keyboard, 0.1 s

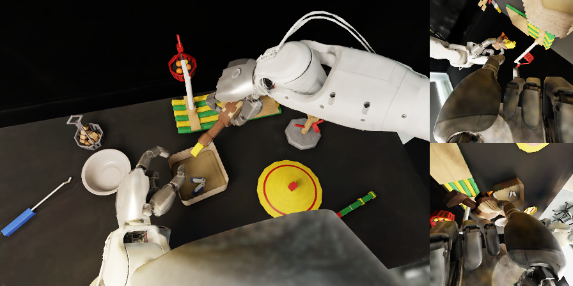R 31 608 351, -5 100 1, 73 5 -68, 27, tips -54 -73 200, -52 -110 200, -28 -75 100, -8 -78 94, 10 -86 82. L -89 604 231, 58 42 70, -77 0 64, 36, tips -48 74 196, -47 118 196, -26 77 97, -6 80 93, 13 86 84. Camera 788, 0 91 42, 100 0 0

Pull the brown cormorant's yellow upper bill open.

R> a6 f13 s1 k4 e3 j7 x27 L> z2
